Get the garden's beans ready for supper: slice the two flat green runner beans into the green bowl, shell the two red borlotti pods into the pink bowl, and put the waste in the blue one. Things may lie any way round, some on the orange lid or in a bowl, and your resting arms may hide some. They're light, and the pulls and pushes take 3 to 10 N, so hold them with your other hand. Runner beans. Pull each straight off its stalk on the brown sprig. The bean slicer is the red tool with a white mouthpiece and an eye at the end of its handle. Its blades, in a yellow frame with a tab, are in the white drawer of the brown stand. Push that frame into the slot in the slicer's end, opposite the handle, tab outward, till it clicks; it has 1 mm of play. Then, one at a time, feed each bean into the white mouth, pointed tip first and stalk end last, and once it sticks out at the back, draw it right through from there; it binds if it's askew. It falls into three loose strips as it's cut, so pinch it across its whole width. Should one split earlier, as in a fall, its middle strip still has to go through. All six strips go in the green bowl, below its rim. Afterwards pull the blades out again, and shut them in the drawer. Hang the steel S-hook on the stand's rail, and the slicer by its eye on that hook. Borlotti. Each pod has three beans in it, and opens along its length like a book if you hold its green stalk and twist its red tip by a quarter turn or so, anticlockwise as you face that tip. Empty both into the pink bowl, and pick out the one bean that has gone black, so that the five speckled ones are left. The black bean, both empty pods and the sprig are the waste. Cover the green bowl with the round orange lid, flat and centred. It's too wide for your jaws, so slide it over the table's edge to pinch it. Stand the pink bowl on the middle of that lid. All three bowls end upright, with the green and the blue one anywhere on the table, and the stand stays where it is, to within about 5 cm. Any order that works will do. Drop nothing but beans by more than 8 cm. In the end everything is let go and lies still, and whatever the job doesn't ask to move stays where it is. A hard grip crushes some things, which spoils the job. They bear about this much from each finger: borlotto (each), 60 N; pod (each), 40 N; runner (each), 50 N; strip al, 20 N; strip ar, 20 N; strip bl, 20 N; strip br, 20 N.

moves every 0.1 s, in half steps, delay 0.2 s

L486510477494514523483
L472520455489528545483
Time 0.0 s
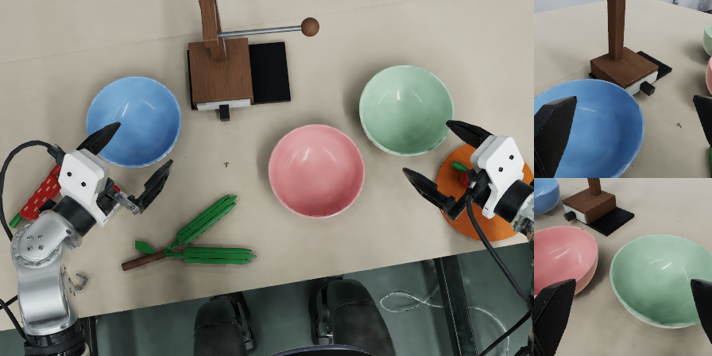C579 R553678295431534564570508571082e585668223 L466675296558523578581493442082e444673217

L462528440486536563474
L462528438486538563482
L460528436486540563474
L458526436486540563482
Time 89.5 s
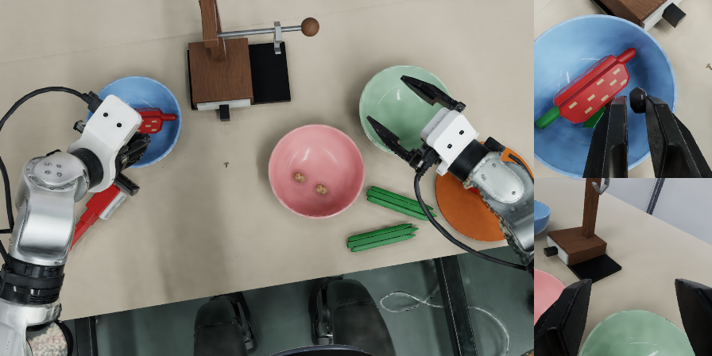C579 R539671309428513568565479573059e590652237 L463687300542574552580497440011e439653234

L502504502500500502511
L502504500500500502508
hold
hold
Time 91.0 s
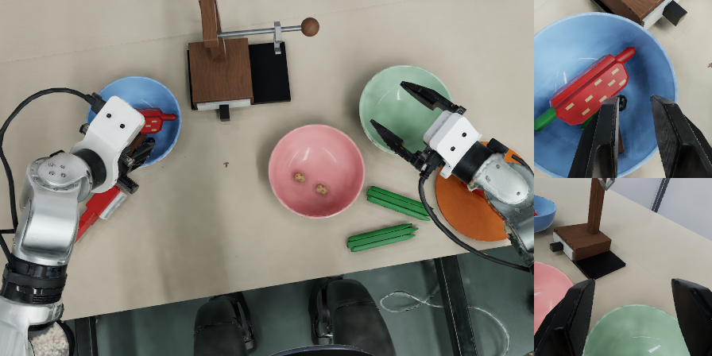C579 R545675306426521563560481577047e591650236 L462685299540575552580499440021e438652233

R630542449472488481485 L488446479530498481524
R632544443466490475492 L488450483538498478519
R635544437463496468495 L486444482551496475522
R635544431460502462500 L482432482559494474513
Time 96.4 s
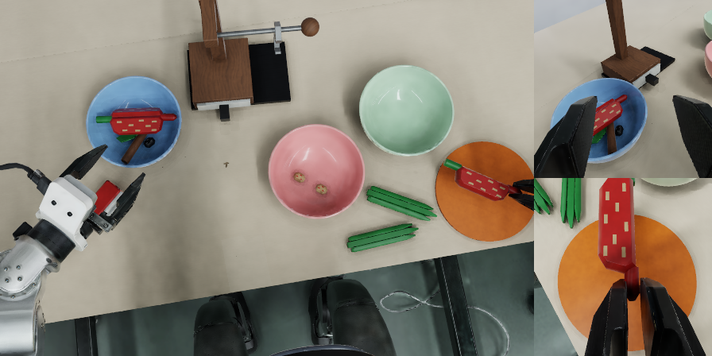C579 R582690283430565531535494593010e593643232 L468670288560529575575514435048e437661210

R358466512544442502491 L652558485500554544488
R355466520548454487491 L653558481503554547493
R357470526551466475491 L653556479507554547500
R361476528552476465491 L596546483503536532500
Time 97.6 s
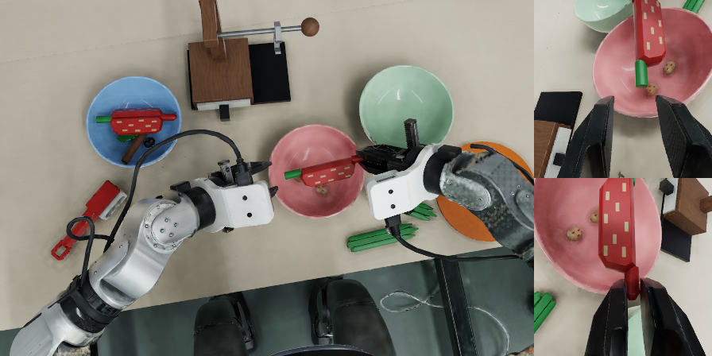C579 R533683293432566532480441578010e589644241 L506682284574553542525537410029e442662233

R488496499
R492496499
R496498500
hold
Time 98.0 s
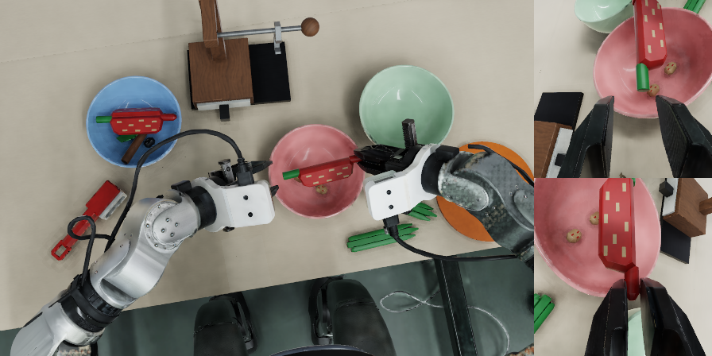C579 R532683293431565532479441578010e589644242 L506682284574553542524537410029e442662233

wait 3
L510508503
L520514506
L519516508
L513518507
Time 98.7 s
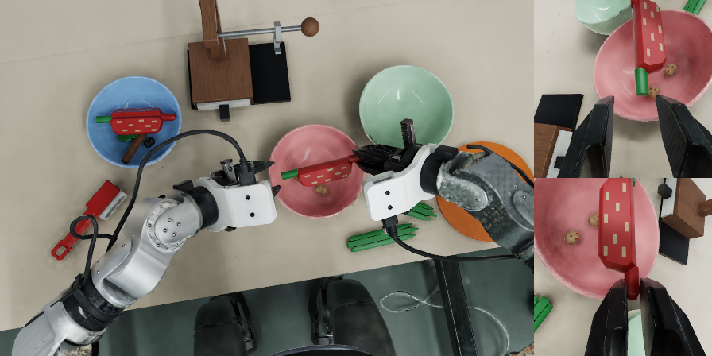C579 R532683293431565532479440577009e589644242 L508682285574552542524537410029e443663234

L509516507
L512514505
L509514507
L510512505
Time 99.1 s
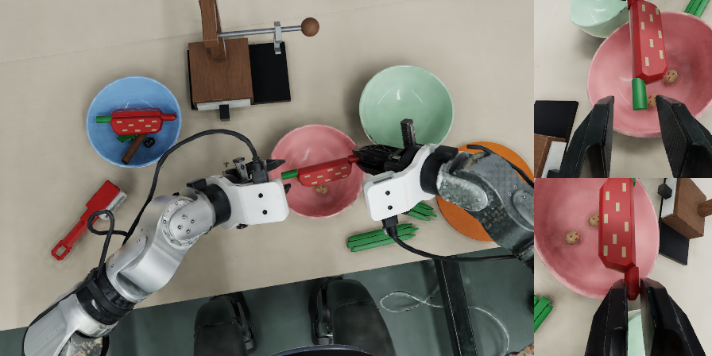C579 R532683293431565532479440577009e589644242 L511684286574553542524537410029e445665236

L508510505
L508508505
L504506504
L502504504
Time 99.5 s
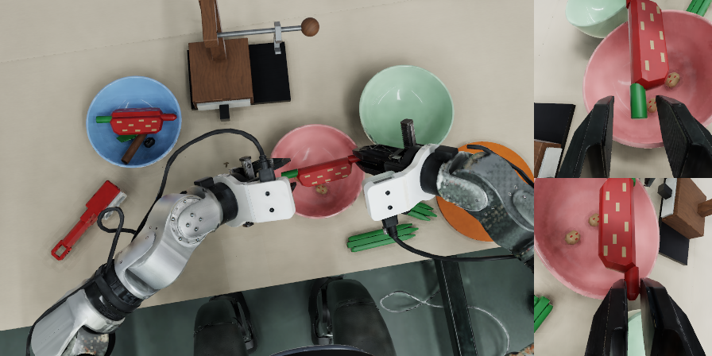C579 R532683293431565532479440577009e589644242 L513686286574553542524537410029e446665237

L500500502500500498472
L502500500500500498472
L500498500500500498485
L500498500500500500491
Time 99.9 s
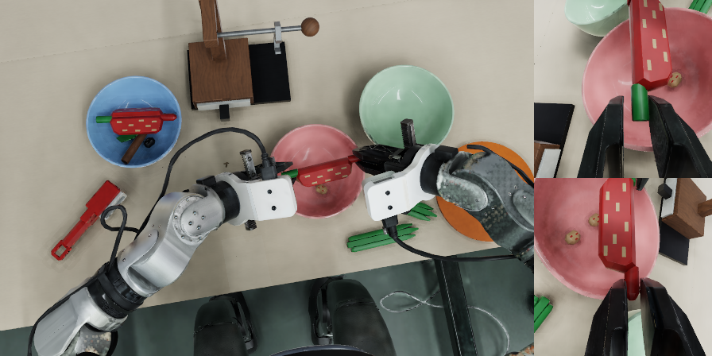C579 R532683293431565532479440577009e589644242 L513687287574553542525537410010e447666237

L500500500500500500491
L500500500500500500491
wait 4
R500498502524496504491 L500500498488502497491
R498498502545492509491 L500500498476504496491
R498494504563488510491 L502500498469506493491
R500492504567486509491 L502498498467506493491
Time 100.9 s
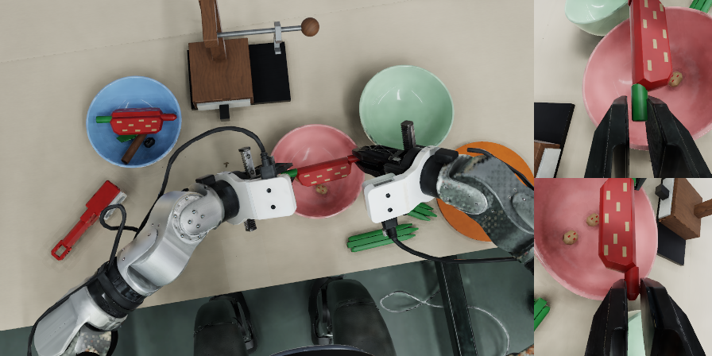C579 R532683293429559538481432570009e590645240 L513687287574555539524533409010e447665238

R500492504568486507491 L502498496467506493491
R500492502567486509491 L502498496465506492491
R498494502567488509491 L501500494465506492491
R498496500567488509491 L501502492465508492491
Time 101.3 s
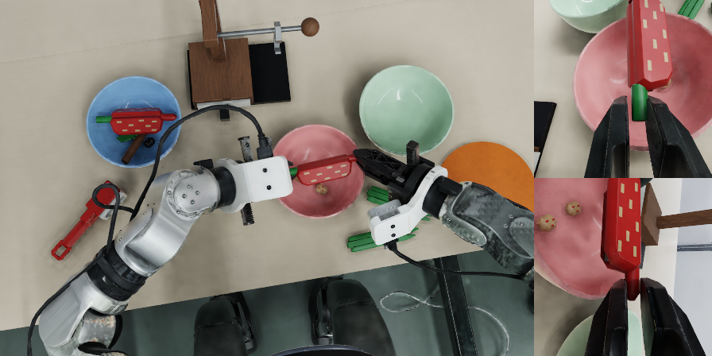C579 R532682294423536552482409537009e591648235 L513686287577558526522515404010e449663242

R498496500568486507491 L501502492465508492491
R500498498566486507491 L503502492463508492491
R500502496566486507491 L503504488462508494491
R501504494565488509491 L503504488462510494491
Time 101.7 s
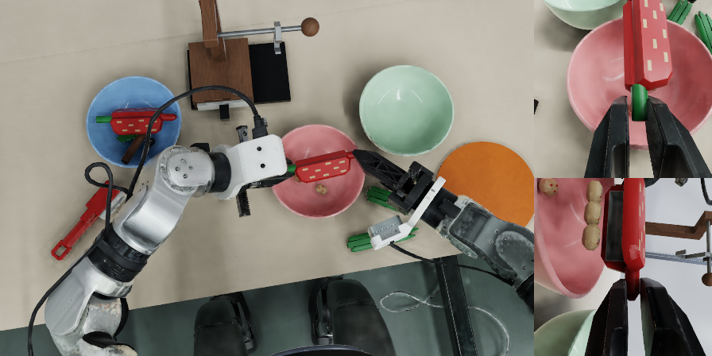C579 R531681295417508556488401496009e590655234 L512685287580558513520496402010e451662245

R501504494542492504491 L503504490474508495491
R500504496520496498491 L505502490484504496491
R500502498504498496491 L505500492494502497491
L505498494
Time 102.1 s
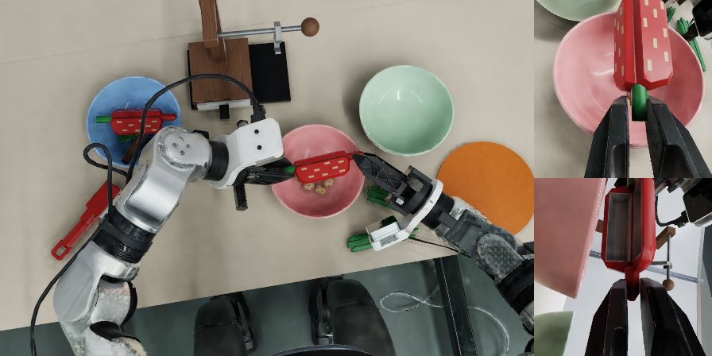C579 R531681294415490551493405469009e587661234 L512686287582558502516480403010e453660248

L505498494
L505498494
L505498494
L504498496
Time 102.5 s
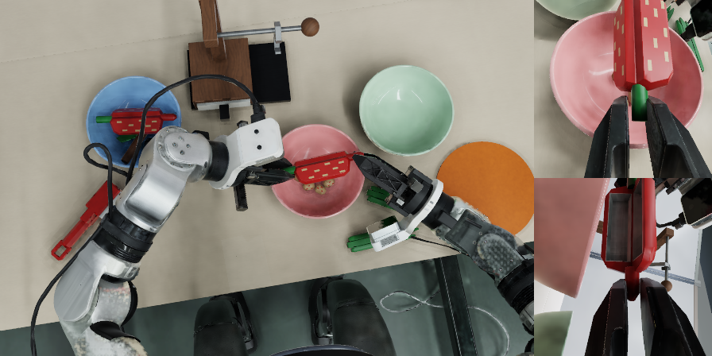C579 R531681294414490551493405469009e587661234 L512686286582557502517479404010e453660248

L504496496
L502496496
L502496496
L502496498
L502496498
L502496498
L502498498
hold
L502498498
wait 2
R500500498500500500517
R500500500500500500517
R500502500500500500513
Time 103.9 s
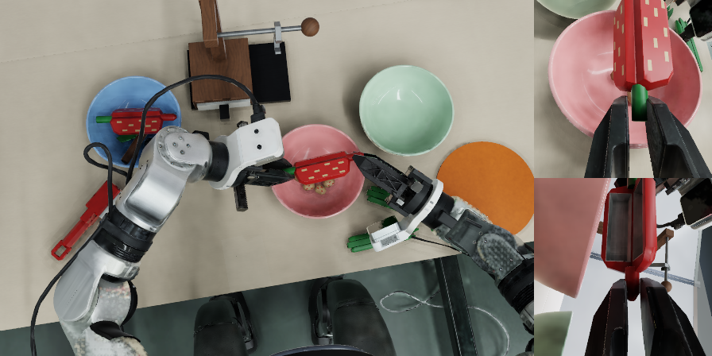C579 R531681294414490551492405468012e587661234 L512686286582557500516478404010e453660248

L493504511502494504491
L493504511502494504491
L493506509502494504491
L493506507
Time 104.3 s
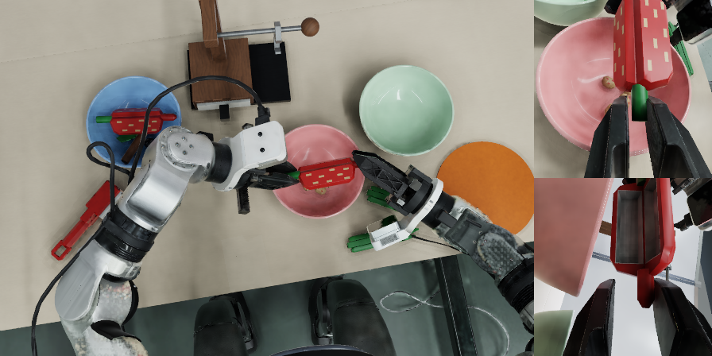C579 R531681295415491551491406468025e587661234 L514685285583556498513478403010e454660248

R509498491 L494506503
R517498488 L494504501
R523496486 L496502502
R515492493
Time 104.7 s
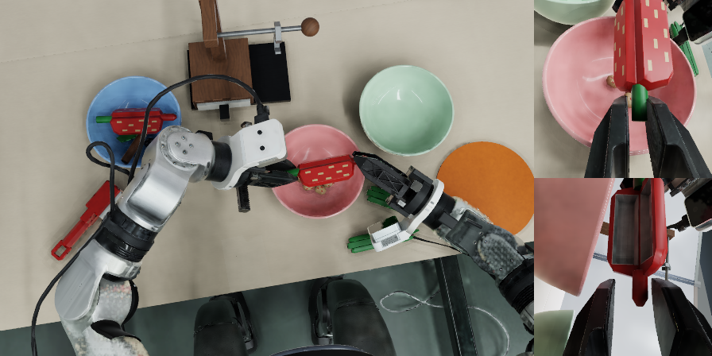C579 R532682293414491551491405469025e587660234 L513685286582557500515479403010e454660248

R513492495
R513492493
R517494494
R517492494
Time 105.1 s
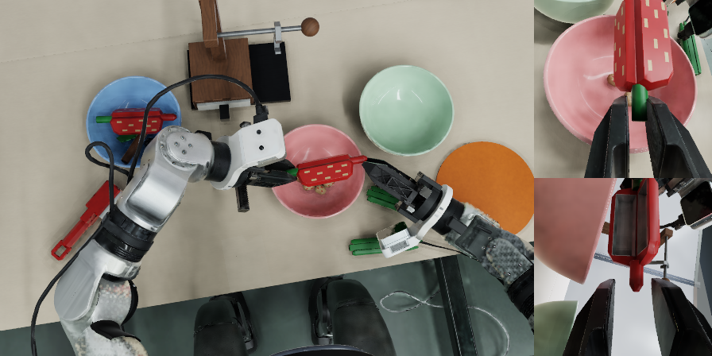C579 R535681292414491550491405469025e589659232 L513685286582557500515478404010e454660248

R517492494
R513494495
R506494499
R502494500
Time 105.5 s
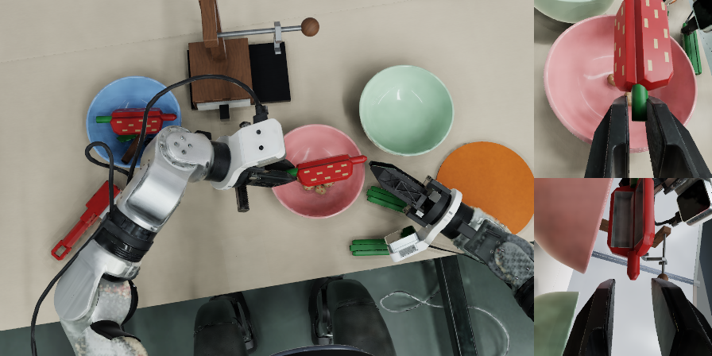C579 R537681291414491550491405469025e590657231 L513685286582557500515478404010e454660248

R504496500
R502496500
R504496500
R502496500
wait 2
